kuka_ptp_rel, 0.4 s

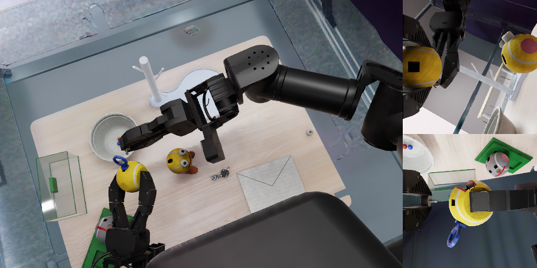R joints -38 -36 64 -87 42 -41 15, 358 110 198, 3 92 -38, 15 37 92, 17. L joints -10 58 -91 -104 -156 65 -47, 284 119 207, 90 -43 10, 43 80 -41, 56. Camera 146 8 904, 23 -10 -97, -38 -92 0

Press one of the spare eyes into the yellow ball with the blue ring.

R: PTP_REL {A1 0.25, A2 -0.06, A3 -0.13, A4 -0.39, A5 0.10, A6 0.16, A7 0.13}
R: GRIP(0.0)
L: GRIP(40.0)
